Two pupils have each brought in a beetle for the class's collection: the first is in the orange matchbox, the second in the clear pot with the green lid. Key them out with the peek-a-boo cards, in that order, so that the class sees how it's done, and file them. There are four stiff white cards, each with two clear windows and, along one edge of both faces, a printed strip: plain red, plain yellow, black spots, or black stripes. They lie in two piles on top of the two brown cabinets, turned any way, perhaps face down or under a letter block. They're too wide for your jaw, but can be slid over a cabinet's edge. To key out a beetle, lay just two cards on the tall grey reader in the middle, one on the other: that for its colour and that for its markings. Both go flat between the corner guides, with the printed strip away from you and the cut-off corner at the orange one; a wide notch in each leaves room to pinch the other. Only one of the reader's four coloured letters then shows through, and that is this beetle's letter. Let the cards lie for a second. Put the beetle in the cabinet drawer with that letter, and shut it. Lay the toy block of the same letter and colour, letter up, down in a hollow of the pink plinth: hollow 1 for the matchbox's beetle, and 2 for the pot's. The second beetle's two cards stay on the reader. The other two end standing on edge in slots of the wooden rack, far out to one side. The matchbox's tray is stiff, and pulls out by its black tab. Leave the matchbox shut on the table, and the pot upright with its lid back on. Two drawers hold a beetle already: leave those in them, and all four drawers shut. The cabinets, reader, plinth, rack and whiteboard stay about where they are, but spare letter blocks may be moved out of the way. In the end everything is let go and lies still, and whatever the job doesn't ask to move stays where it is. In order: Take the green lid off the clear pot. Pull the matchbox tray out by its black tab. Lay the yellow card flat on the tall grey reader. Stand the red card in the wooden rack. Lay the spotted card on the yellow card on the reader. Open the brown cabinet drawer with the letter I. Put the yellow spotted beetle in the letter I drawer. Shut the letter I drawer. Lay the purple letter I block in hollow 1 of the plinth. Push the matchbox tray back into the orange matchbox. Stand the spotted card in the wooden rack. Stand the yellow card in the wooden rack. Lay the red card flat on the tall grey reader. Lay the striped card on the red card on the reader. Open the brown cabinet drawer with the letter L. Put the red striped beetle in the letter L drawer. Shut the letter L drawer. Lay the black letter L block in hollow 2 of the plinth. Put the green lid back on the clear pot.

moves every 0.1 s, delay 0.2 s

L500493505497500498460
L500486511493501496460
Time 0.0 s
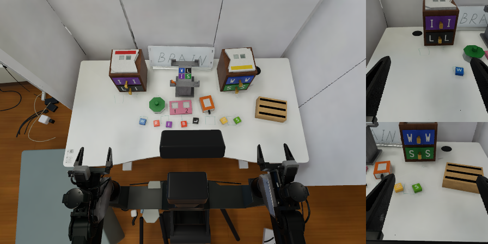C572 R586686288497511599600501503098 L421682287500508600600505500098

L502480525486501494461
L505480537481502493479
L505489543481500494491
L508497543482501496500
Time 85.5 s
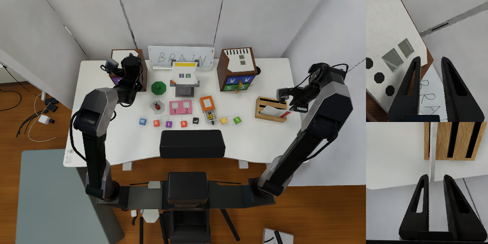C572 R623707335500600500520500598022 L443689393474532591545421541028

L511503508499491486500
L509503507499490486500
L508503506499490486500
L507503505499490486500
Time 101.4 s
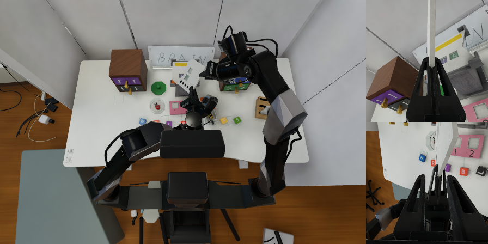C572 R521664349441576528579561503028 L512680348494504600576565502005

L499488500502499496496
L500493500
L500497500
hold
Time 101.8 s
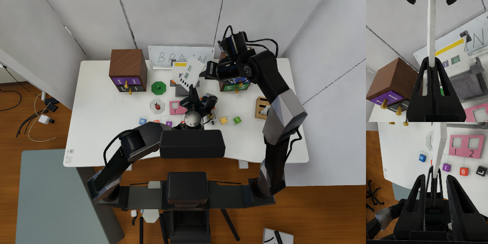C572 R521664349441576528579561503028 L512676348494502600579561504005

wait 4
R498505501499500501500
R496509503
R494513503
R493512503
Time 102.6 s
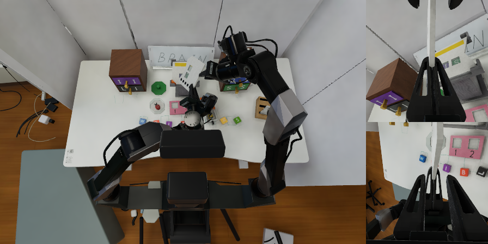C572 R521665350441575528579561503028 L512676348494502600579561504005

R493511501
R495509501
R496509501
R496508502
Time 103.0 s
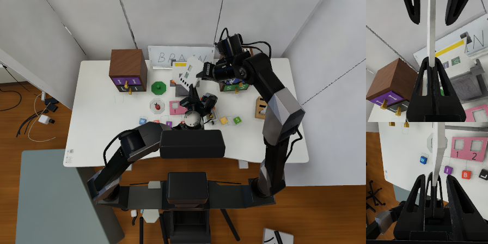C572 R518668351440575528579562503028 L512676348494502600579561504005

R496508502
R496509502
R496508502
R497506501
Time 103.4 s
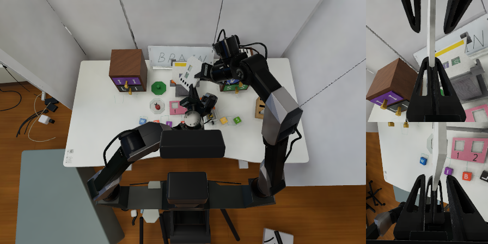C572 R517670351440575528579562503028 L512676348494502600579561504005

R499504500
R500503500
R500502500
hold
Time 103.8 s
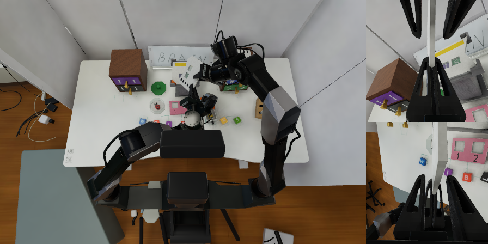C572 R516671352440575527579562503028 L512676348494502600579561504005

hold
R500501500500499500472
R500501500499499500472
R500501500499500500487
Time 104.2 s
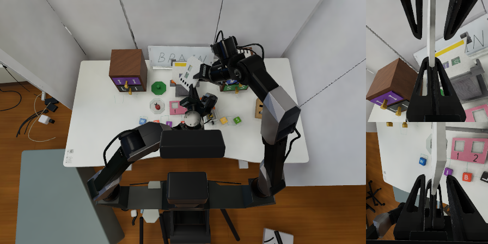C572 R516671352440575527579562503021 L512676348494502600579561504005

hold
hold
hold
hold
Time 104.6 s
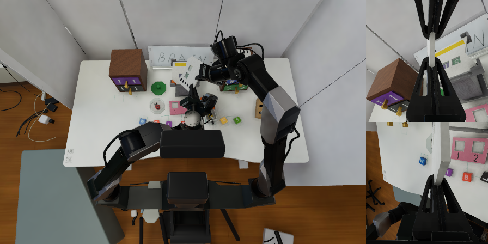C572 R516671352440575527579562503005 L512676348494502600579562504005

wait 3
L500500500500500499524
L500500500500500499524
L500501500500500500516
R500496501 L500504500
R500495501 L500504500
R500495500 L500503500
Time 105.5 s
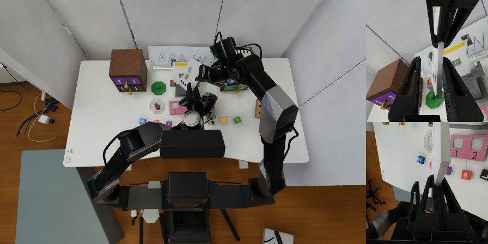C572 R516674351441577525579561501005 L512675348494501600580560505027

R500496500 L500502500
R500498500 L500502490
L501501479
L503500468
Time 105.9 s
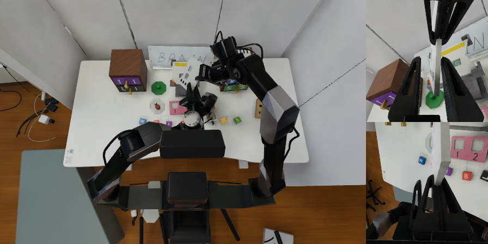C572 R516672352440576526579561502005 L511675347493501600580560505027

L504499463
L503498469
R499502506504497500496 L503499484
R498504511508494500496 L500499496
